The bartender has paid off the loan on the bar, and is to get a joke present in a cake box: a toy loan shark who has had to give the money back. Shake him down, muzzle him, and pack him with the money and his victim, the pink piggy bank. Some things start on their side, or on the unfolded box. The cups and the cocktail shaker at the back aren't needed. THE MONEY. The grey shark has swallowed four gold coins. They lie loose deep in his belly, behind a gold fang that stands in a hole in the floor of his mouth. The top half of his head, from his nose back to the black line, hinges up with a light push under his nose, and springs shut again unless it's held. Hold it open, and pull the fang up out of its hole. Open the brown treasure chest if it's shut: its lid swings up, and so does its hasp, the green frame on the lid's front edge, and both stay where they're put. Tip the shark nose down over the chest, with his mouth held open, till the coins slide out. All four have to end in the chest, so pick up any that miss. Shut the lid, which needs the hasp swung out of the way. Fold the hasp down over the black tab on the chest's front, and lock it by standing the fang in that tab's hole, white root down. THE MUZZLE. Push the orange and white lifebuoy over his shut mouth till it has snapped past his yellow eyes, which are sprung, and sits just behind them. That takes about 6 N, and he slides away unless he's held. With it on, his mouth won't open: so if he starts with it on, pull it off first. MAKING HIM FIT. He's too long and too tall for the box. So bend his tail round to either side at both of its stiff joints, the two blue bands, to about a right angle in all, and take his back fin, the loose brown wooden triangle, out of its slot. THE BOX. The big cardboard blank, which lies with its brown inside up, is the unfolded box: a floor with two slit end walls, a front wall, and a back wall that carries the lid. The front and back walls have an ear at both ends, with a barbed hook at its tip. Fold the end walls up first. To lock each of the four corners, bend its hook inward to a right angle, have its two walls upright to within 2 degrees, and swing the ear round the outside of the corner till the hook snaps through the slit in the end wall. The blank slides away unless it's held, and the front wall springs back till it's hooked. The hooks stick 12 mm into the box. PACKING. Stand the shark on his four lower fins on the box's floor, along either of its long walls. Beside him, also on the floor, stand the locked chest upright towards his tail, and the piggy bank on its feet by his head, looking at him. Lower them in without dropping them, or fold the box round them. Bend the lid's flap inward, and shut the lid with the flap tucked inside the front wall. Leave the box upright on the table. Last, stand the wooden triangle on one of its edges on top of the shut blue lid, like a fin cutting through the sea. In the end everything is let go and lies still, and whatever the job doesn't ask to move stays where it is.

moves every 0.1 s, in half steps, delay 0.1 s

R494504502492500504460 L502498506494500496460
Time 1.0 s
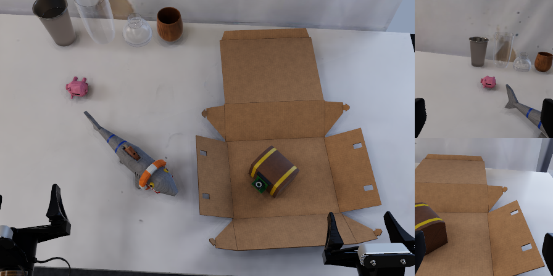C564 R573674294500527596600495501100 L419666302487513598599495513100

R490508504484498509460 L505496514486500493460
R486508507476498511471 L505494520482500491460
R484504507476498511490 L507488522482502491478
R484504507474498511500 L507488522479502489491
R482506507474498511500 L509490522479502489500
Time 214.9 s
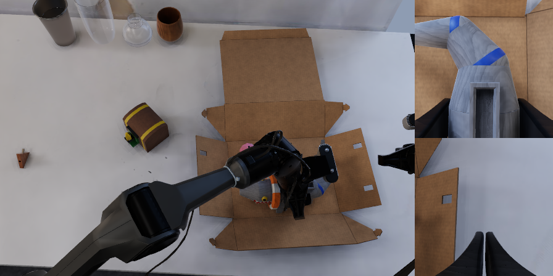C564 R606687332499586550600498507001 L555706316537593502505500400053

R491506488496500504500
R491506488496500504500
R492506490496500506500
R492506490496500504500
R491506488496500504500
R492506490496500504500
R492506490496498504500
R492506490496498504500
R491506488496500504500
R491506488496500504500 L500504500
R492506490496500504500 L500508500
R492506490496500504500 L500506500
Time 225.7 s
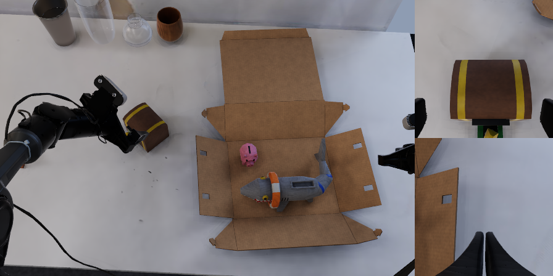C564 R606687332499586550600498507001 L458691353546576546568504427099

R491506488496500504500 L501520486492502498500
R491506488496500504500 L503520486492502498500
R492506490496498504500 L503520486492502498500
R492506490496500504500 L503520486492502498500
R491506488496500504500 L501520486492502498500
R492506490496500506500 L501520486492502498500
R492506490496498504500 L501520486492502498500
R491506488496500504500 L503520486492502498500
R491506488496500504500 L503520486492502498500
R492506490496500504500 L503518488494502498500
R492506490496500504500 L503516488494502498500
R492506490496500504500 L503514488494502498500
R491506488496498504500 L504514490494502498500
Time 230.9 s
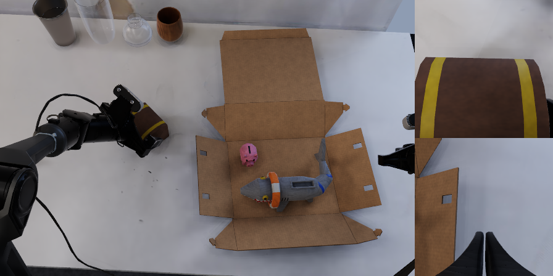C564 R606687332499586550600498507001 L465706356547577542568498427099

R492506490496500506500 L503494514504500502473
R492506490496500504500 L503492512504500502473
R491506488496500504500 L502494510504500502485
R492506490496500504500 L502494510504500502487
R492506490496498504500 L502494510504500502487
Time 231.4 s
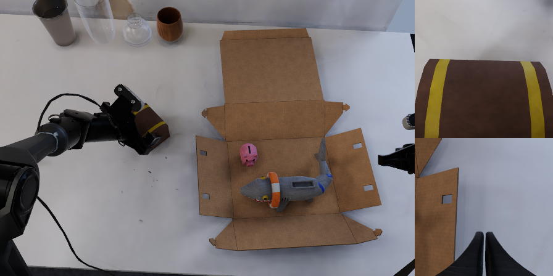C564 R606687332499586550600498507001 L465706357547577543568499427086

R492506490496498504500 L502494510504500502487
R491506488496500504500 L502494510
R491506488496500504500 L502494510
R492506490496500506500 L502472510
R492506490496500504500 L502450510
R491506488496500504500 L502452510
R491506488496500506500 L504458510
R492506490496498504500 L507462514508500498490
R492506490496500504500 L509466514508502498490
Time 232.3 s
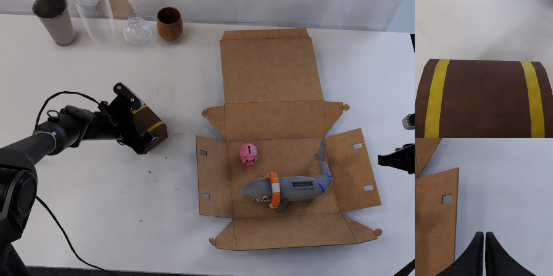C564 R606687332499586550600498507001 L464705356545579541569499427086

R491506488496500504500 L509466516508502498490
R491506488496500504500 L509466516508502498490
R492506490496500504500 L509466516508502498490
R492506490496500504500 L509466514508502498490
R492506490496498504500 L509468514510502498490
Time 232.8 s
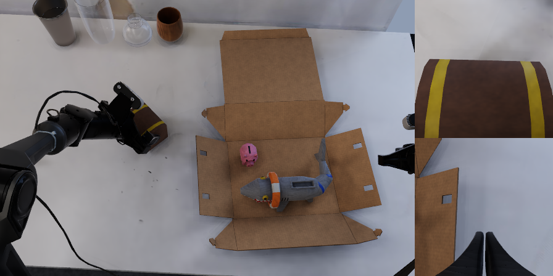C564 R606687332499586550600498507001 L464704356545579541568498427086

R491506488496498504500 L509468516510500498490
R491506488496500504500 L507468516510500498490
R492506490496500504500 L507468514508500498490
R492506490496500504500 L507468514510500498490
R491506488496500504500 L507468514510500498490
R492506490496498504500 L507468514510502498490
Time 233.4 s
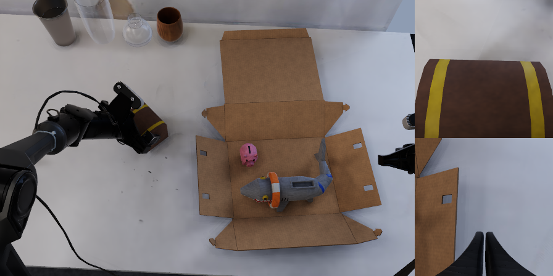C564 R606687332499586550600498507001 L464704356546579541569498427086

R492506490496498504500 L507470514508502498490
R491506488496500504500 L507470514508500500490
R492506490496500504500 L507470514508500498490
R492506490496500506500 L507470514508502498490
R491506488496500504500 L507468514510502500490
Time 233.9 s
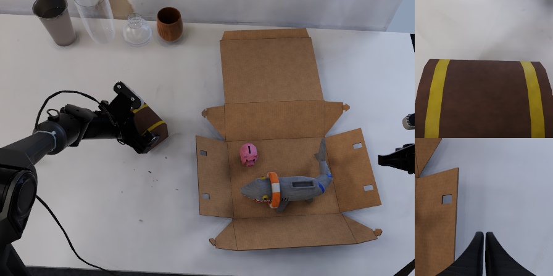C564 R606687332499586550600498507001 L464704356546579541569498427086

R491506488496500504500 L507468514510502500490
R492506490496500506500 L507470514508502498490
R492506490496498504500 L507470514508502498490
R491506488496500504500 L507468514510502500490
R491506488496500504500 L505468514510500500490
R492506490496500504500 L540442508508508500490
R492506490496500504500 L574416501508516500490
R491506488496500504500 L600396496508522500490
R492506490496498504500 L610390491508526500490
R492506490496498504500 L602402490508522498490
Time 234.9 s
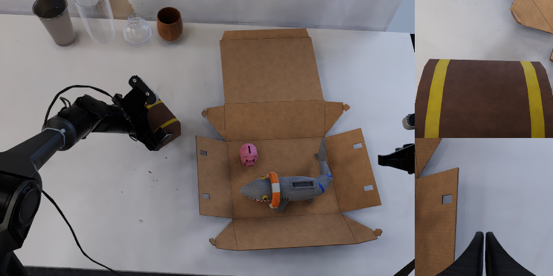C564 R606687332499586550600498507001 L475696355548580537562499421086

R491506488496500504500 L590416492508518498490
R491506488496500504500 L580424494508516498490
R492506490496500506500 L582432496510516498490
R492506490496500504500 L586440496510516498490
R491506488496500504500 L586450496508516496490
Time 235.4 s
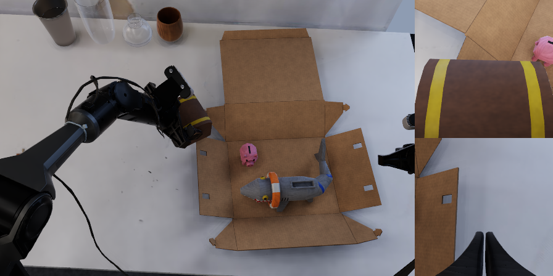C564 R606687332499586550600498507001 L493685351553580529549499413086

R491506488496500506500 L588460494508516496490
R492506490496498504500 L590466494508516496490
R492506490496500504500 L588468494508516496490
R491506488496500504500 L590468494508516494490
R492506490496500504500 L592466494510516494490
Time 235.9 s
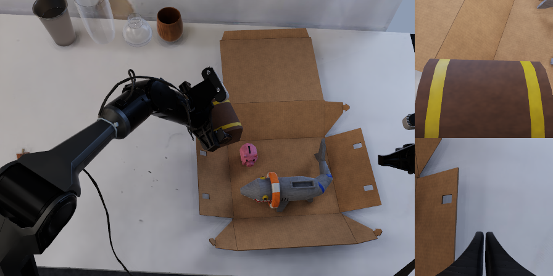C564 R606687332499586550600498507001 L510684348557580521537499407086

R492506490496498504500 L590466496510516492490
R491506488496500504500 L592464494510516492490
R491506488496500504500 L594464494510516492490
R492506490496500506500 L592464494510516492490
R492506490496498504500 L592462492510516492490
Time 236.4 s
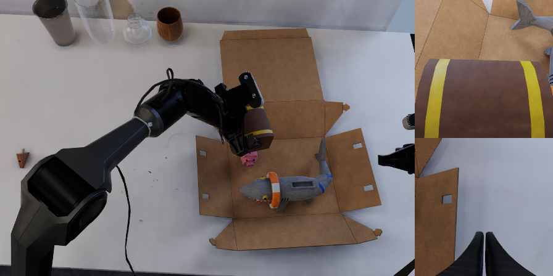C564 R606687332499586550600498507001 L528684345560578514525499403086

R491506488496500504500 L590462492508516492490
R491506488496500504500 L584462492508514492490
R492506490496500504500 L562462495508510492490
R492506490496500504500 L552462498508508492490
R491506488496500504500 L548462500508506492490
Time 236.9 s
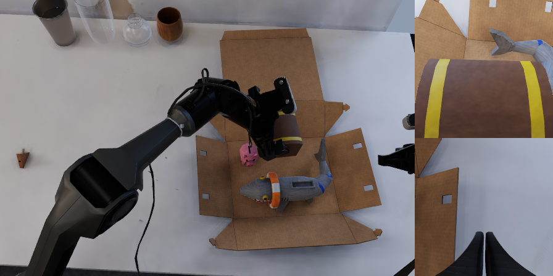C564 R606687332499586550600498507001 L543685342563578507512499401086

R491506488496498504500 L546462500510504492490
R492506490496498504500 L542462500508504492490
R492506490496500504500 L536460500508504492490
R491506488496500504500 L530460501508504492490
R491506488496500506500 L528460503508502492490
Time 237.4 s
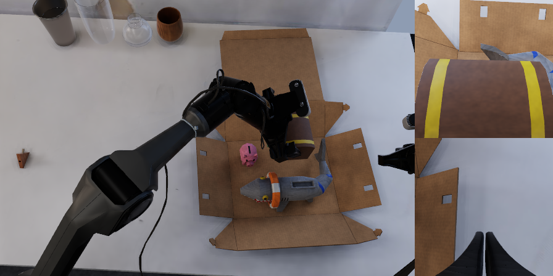C564 R606687332499586550600498507001 L549685341563578505508499400086

R491506488496500504500 L528458503508502492490
R492506490496500504500 L530458503508502492490
R492506490496500506500 L526458501508500490490
R491506488496498504500 L520458501508500490490
R491506488496498504500 L514458503508498490490
